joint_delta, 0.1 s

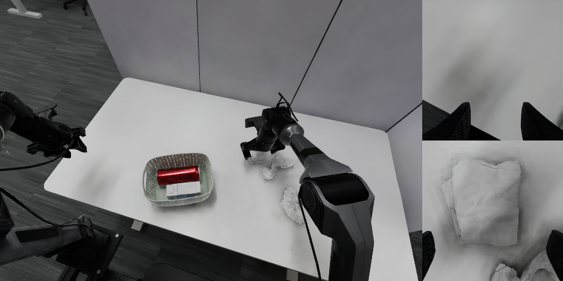R joints 26 133 -106 -2 64 -4, 429 -96 43, 5 3 -100, 51 -86 0, 93. L joints 42 75 -51 -12 66 14, 202 432 170, 15 -7 -99, 58 -80 14, 41. Camera 25 -39 703, 52 16 -84, 29 -96 0

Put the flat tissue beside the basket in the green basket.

R503526480500515504499 L500500500500500500499
